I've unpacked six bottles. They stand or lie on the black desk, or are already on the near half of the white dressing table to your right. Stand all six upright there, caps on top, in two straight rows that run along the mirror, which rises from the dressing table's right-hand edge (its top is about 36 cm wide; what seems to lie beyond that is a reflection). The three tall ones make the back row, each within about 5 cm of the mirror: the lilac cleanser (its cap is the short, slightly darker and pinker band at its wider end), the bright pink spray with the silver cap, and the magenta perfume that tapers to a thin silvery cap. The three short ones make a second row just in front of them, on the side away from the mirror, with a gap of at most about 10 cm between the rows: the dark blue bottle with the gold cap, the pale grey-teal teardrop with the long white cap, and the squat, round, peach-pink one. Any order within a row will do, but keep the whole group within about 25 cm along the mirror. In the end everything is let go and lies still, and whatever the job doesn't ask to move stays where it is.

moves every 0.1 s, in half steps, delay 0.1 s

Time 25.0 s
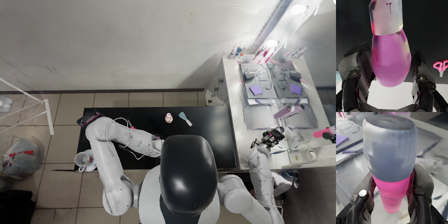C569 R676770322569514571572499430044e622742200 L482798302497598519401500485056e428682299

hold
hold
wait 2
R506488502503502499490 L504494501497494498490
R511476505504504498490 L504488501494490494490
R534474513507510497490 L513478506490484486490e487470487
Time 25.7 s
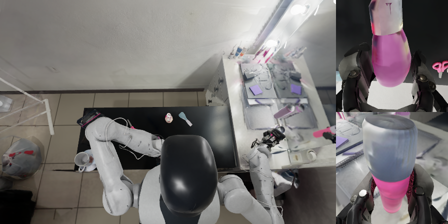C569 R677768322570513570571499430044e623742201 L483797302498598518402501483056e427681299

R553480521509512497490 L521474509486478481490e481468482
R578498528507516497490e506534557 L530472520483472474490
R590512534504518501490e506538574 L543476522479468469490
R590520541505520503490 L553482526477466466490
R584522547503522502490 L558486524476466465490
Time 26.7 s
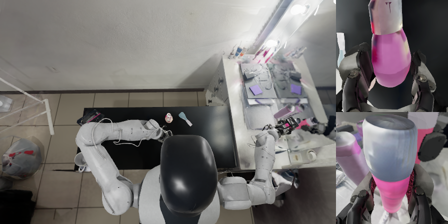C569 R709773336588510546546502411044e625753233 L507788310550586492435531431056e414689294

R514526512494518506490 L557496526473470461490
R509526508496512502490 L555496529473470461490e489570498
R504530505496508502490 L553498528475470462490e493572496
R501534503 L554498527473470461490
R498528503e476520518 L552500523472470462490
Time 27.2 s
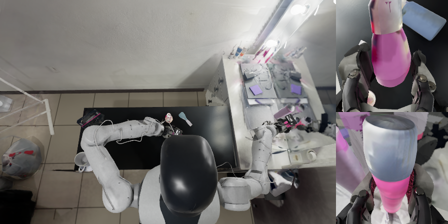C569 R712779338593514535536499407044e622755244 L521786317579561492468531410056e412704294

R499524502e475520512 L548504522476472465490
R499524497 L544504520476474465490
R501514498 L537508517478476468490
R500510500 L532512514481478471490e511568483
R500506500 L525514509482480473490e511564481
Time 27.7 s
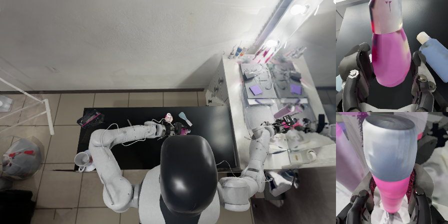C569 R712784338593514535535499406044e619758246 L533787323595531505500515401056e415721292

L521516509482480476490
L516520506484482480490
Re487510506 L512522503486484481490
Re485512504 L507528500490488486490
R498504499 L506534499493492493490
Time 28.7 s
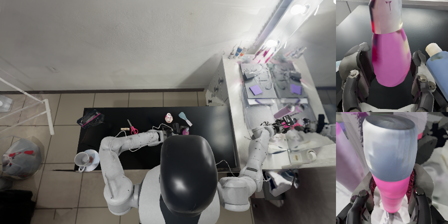C569 R712784338593514535535499406044e617759247 L536798325597514518518500402056e421737288

Re487510506 L501510498
Re487508506 L502504497
L502502497
L502500497
L502500497
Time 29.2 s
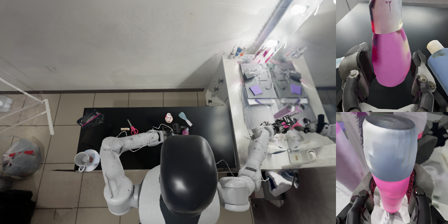C569 R712785338593515535535500406044e615760248 L536799325597514518518500402056e422738288

hold
hold
hold
hold
hold
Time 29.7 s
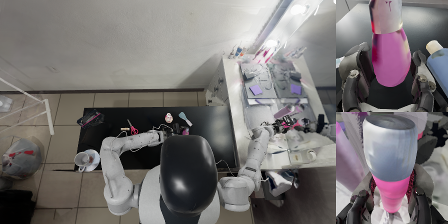C569 R712785338593514535535499406044e615760248 L537799325597514518518499402056e422738288

R500500500500500500516 L500500500500500500516
R500498500500500500516 L500498500500500500516
R500498500500500500513 L500498500500500500513
hold
hold
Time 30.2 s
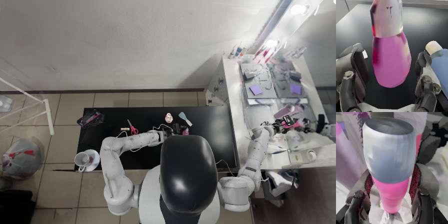C569 R712784338593514535535499406058e615760247 L537799325597514518518499402070e421738287

hold
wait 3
R489494495 L487494498
R475488491 L474486495
R457478486501498498500 L445474492
R443472481499496497500 L427466487499498502500
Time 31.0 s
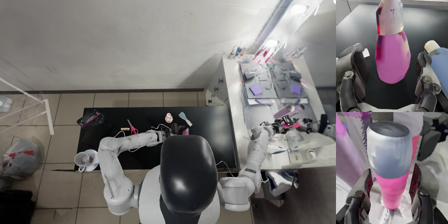C569 R709782337593514534535499406058e615761244 L533797324597514518518499402070e417735286

R438476485493480493500e488514427 L402456502496488507500
R438480492489464488500e490506414 L390450513492482509500
R431488492486458488500 L382446529492476512500e405446430
R419490499482452488500 L383448535491474513500e417448423
R410494512480448487500 L385444539492472512500
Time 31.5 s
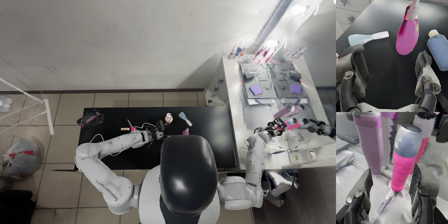C569 R692776336582510557558489419058e615761226 L506786328592523531533495406070e396722275

R408500518479450488500 L385446539494474513500
R403508527479450488500 L384444541495472511500
R400510534481448489500 L382444539495470511500
R395518543481448492500e522472488 L382444532496470514500
R391522548481450492500e523478506 L382442529496472514500
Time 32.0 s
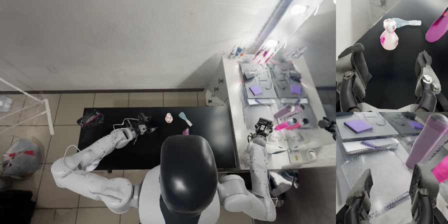C569 R666777344548517586586471458058e622751213 L476773338578536551557494418070e383708256

R386526552482452495500 L387440518498472511500
R384528555483454496500 L391440509499474509500
R389524551486456496500 L410452505499478509500
R396522544486458496500 L424458509499482509500
R410516527487466498500 L453476517498488506500
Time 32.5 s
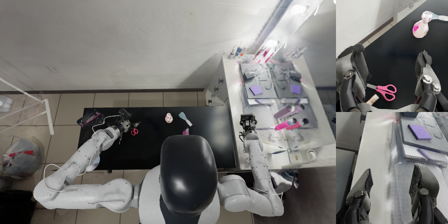C569 R637783357509529595593463502058e628745218 L449761341561545565574498433070e378699237

R422510513488470499500 L471486529499492504500
R417502491487470501500 L489496519
R412494473488470504500 L496498509
R395496459490472508500e500492478
R385502452491474511500e492502476
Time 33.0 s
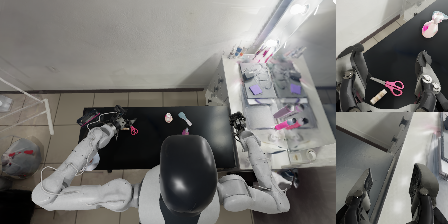C569 R611784354480540589588467534058e632741221 L444758345556547568577499437070e378698235

R379510448493476514500
R380512449496478517500
R380514442496480517500
R381510437495482518500
R386504429495484518500
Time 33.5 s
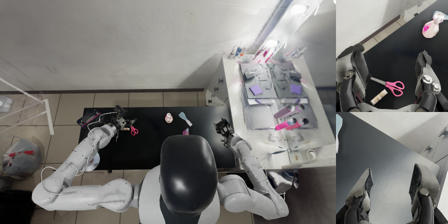C569 R581786341458540582583481552058e629742214 L444758345556547568577499437070e378698235

R390498424493486517500
R394496417492490516500e473508453
R396494414492492516500e471508450
R407496426493496514500
R418500438492500512500
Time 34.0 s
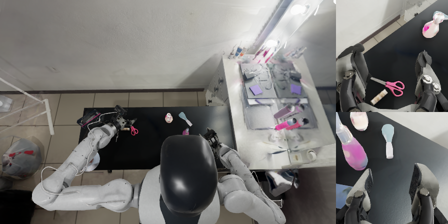C569 R557785323447538576581494559058e625744206 L444758345556547568577499437070e378698235

R429506455493504507500
R433510467494506506500
R445514485496508502500
R455514496497510501500
R470510502497508501500
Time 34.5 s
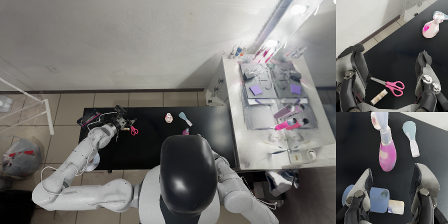C569 R541788315452540578585499553058e618749202 L444758345556547568577499437070e378698235

R479510503497506501500
R492506504
R494504501
hold
hold
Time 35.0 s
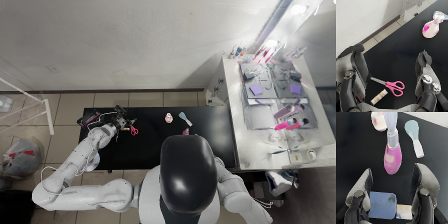C569 R538789315454541578586500551058e614753203 L444758345556547568577499437070e378698235

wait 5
R494508508500500500527
R492516516500500500527
R485528526500500500517
R479536534
R477540538
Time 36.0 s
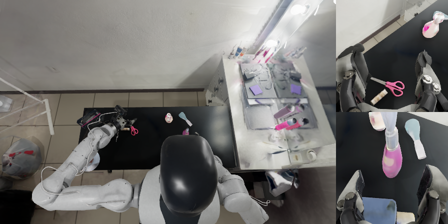C569 R535794320454541579586500551085e610758206 L444758345556547568577499437070e378698235

R476540539
R478536533
R482530531
R488520521
R491512513
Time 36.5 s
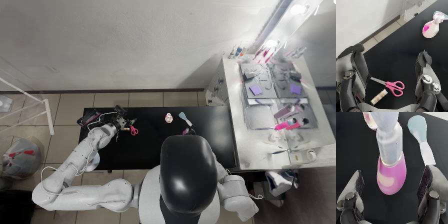C569 R531802328454541579586500551085e605764212 L444758345556547568577499437070e378698235

R494506506
hold
hold
hold
R500498500502500501460
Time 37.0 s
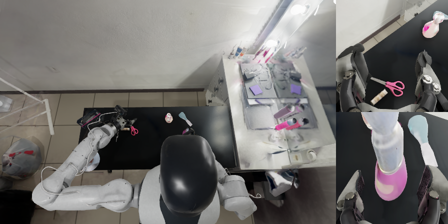C569 R530804329454541579586500551085e603766214 L444758345556547568577499437070e378698235

R500498500502500501460
R500502500500500500460
R501502498500500500460
R501500498500500500460
R501500498500500500460
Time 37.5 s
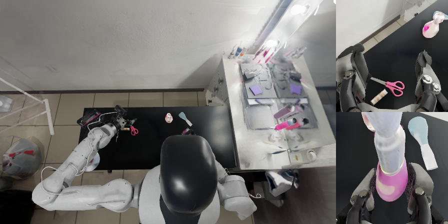C569 R530803329454540579586500551043e603766214 L444758345556547568577499437070e378698235

R500500500500500500460
R500480500
R500458500
R501420503
R499398504
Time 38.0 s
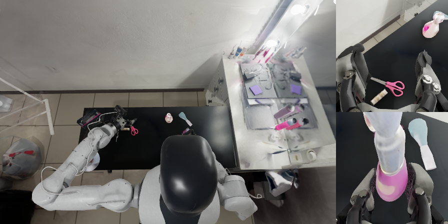C569 R530799328454542578586500551043e604765213 L444758345556547568577499437070e378698235

R499428504
R498468506
R501492503
R501492503
R501492503
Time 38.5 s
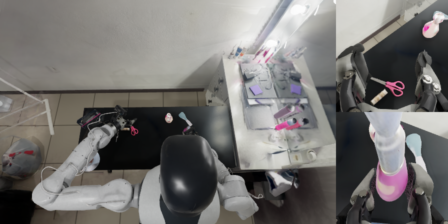C569 R530789328454541578586500551043e605765214 L444758345556547568577499437070e378698235

R499492504
R501494503
R499496502
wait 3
R503484502502504501490
R507470504503508502490
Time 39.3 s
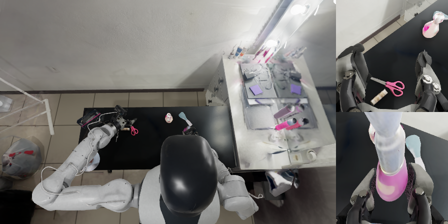C569 R531788329454540579586500550043e605765214 L444758345556547568577499437070e378698235

R522460510507516504490
R539458514508522506490
R563466521507530504490
R583476527505534503490
R607488528504538501490
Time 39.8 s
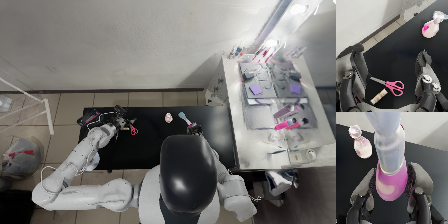C569 R541778333469534589595501533043e603765210 L444758345556547568577499437070e378698235

R622494526503540499490
R628500518499540497490
R629500512499538497490
R629500504499538497490
R630502500499538497490
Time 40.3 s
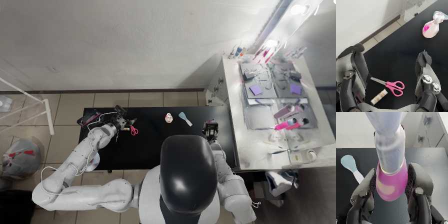C569 R576776339506532595600499494043e600764206 L444758345556547568577499437070e378698235

R630504496498536496490
R631504491497536498490
R631502487497536498490
R631502484497534498490
R632502482498534496490
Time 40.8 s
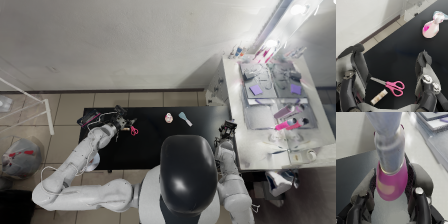C569 R608775337535533588593497464043e598764204 L444758345556547568577499437070e378698235

R631500479498534496490
R631498477498534499490e488510511
R632496475500534500490e490512515
R631498472501534498490
R630498471499532497490
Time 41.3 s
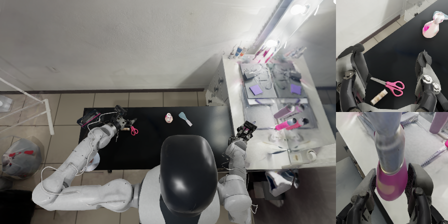C569 R641775331560532573578496438043e597766207 L444758345556547568577499437070e378698235

R628500467498532499490
R629496466500532500490
R629498466500532500490e502514540
R630500464500534500490e505514547
R628504463501534503490
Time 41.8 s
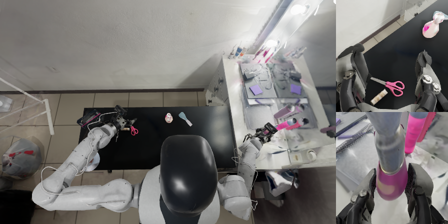C569 R673775322578533553558496418043e600767215 L444758345556547568577499437070e378698235

R628506463501532503490
R626514466502534504490
R622522468501534506490e516504573
R600532480500530507490e510504579
R582538489502526508490
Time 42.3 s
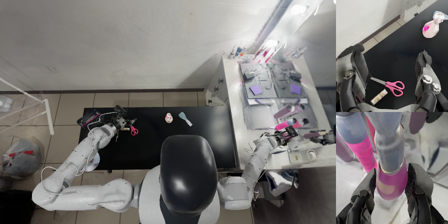C569 R703779314589536529532498405043e604768229 L444758345556547568577499437070e378698235

R555546501500522507490
R538548504497518508490
R518550509498510506490
R510544507498506503490e481506543
R502540504e476508532
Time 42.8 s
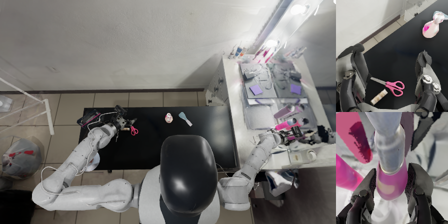C569 R712790315590540518520499402043e605768242 L444758345556547568577499437070e378698235

R499536502
R502524497
R501520498
R501514498
R501512498
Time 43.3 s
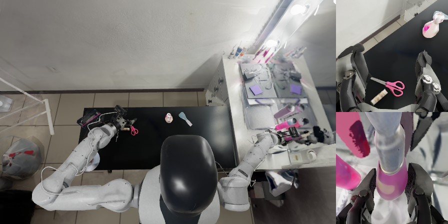C569 R712796315590541517519499402043e602769246 L444758345556547568577499437070e378698235

R501508498e491502511
R501506498e492502509
R499506497
R499504497
R499504497
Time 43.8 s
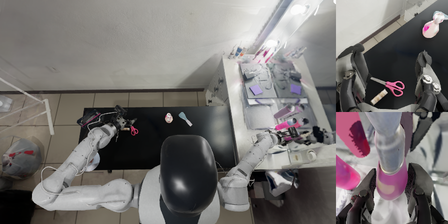C569 R712796315590541517519499402043e601769247 L444758345556547568577499437070e378698235

R499504497
R500504500
R500504500
R498504499
R498504499
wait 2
R500502500500500500516
R500500500500500500516
R500500500500500500513
R500496500
R500496500
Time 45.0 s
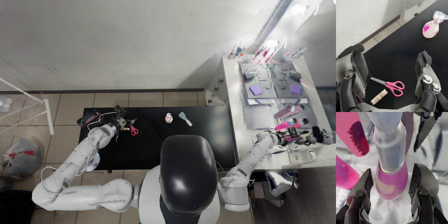C569 R712797315590541517519499402057e600769247 L444758345556547568577499437070e378698235

R500496500
R502496501
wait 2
R489488498
R479478496
R463462494501498498500
R448452494501496496500
R444452501501478484500
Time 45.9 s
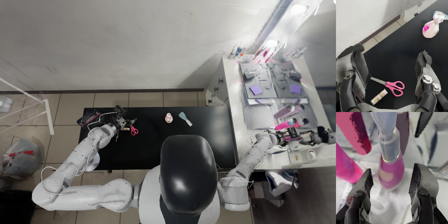C569 R705789314590540518519499402057e597771240 L444758345556547568577499437070e378698235

R443458510503462473500e451520426
R440470508504458472500e449514418
R437476508504456472500
R436482513502454472500
R436490513502454475500
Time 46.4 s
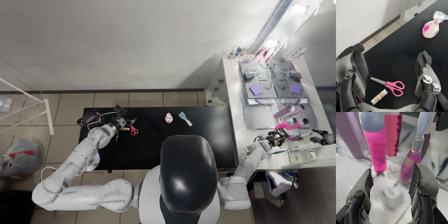C569 R691780319585517551552495415057e589773224 L444758345556547568577499437070e378698235

R437492516501452477500
R435496514501450477500
R435494514500450478500
R435498512499450480500
R434496509499450480500
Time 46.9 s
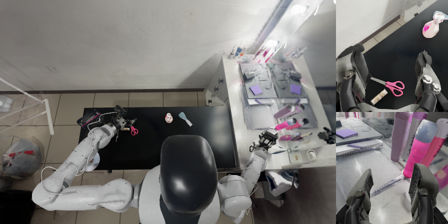C569 R673776325554499584583482447057e591768208 L444758345556547568577499437070e378698235

R436498506499450480500
R433496503496448481500
R432496501493448481500
R430494497494448479500
R430492497494450479500
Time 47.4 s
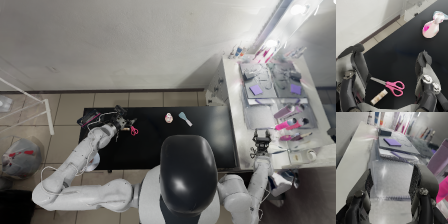C569 R651773326503494600593464495057e605758200 L444758345556547568577499437070e378698235

R426492496491448482500
R420490494489448483500
R415490494489448483500
R408492494488446485500
R398496494485446490500
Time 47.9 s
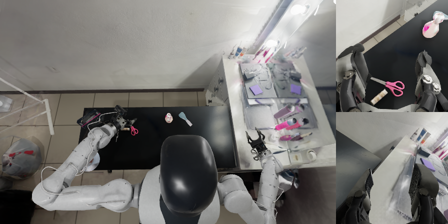C569 R632770325461503592581453536057e618747200 L444758345556547568577499437070e378698235

R392500493484446492500
R379504498479448496500e563438542
R372508504475452498500e564434555
R365510508473458501500
R367510515472466503500
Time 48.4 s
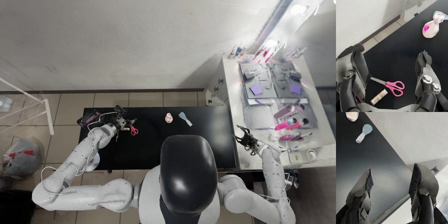C569 R599770325423520561552463577057e634732213 L444758345556547568577499437070e378698235

R373502521473474504500e543448579
R379498520474480502500e542430588
R385500510476486501500
R391496504478490500500
R403496501481496499500
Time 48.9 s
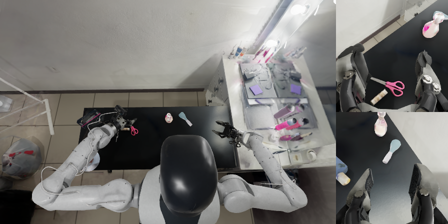C569 R569770330415529544541484590057e641717232 L444758345556547568577499437070e378698235

R417498498482502495500
R420508497482508495500e493394597
R414518496482508495500
R403528498482510498500
R398528504486514500500
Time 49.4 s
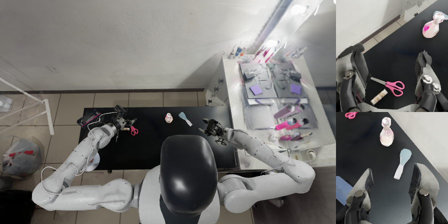C569 R548770334421536549551495586057e639698256 L444758345556547568577499437070e378698235

R397538506488516499500
R401542511491518499500
R405548513493520500500
R406550514494524501500
R410552517497528501500
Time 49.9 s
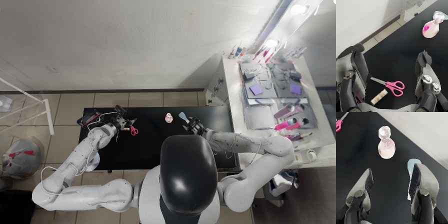C569 R528779339432540561567499575057e626699280 L444758345556547568577499437070e378698235

R410552517497528501500
R423548514497526501500e405566567
R438542514499526502500e394538562
R457532510501520498500
R472524506499512497500
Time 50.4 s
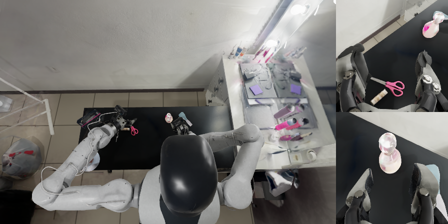C569 R510790345450540577584500554057e605712298 L444758345556547568577499437070e378698235

R488512504
R496504502e483494508
hold
hold
R502500504
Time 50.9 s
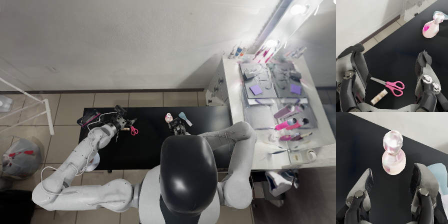C569 R508792345453541578586500551057e597713301 L444758345556547568577499437070e378698235

hold
hold
hold
hold
R494508508500500500534
R490516515500500500534
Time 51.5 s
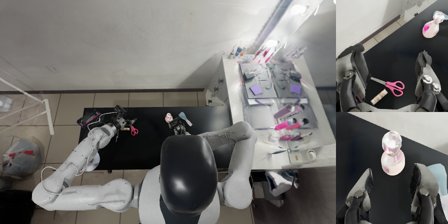C569 R508792346453541579586500551069e595713302 L444758345556547568577499437070e378698235

R483530525500500500523
R479540532500500500506e440498518
R478542536
R479540539
R482536534e433498511
